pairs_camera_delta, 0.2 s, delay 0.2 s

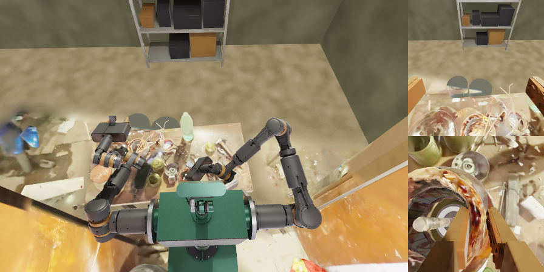R -77 189 1202, -48 16 86, 55 -71 44, 12. L -412 -79 1054, -2 -59 81, 100 -2 1, 72. Camera 1277, 1 -52 -86

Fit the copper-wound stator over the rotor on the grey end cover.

R: position x=+0 y=+3 z=+4 rotation rx=+0.1 ry=+0.1 rz=+0.0 grip=-12 | L: position x=+0 y=+0 z=+0
